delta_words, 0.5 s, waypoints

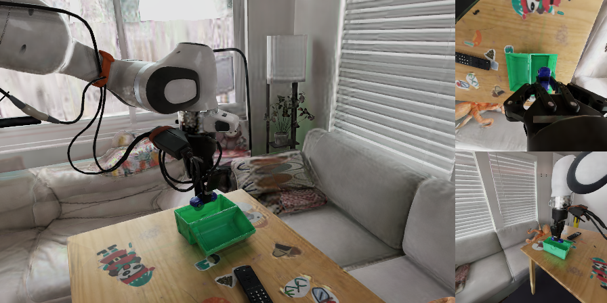R -69 369 672, 0 100 1, -58 -1 82, 32. Camera 467, -1 36 93, 100 3 0

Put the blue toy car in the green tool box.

R right 5 down 8 away 2 tipnear 1 close 32
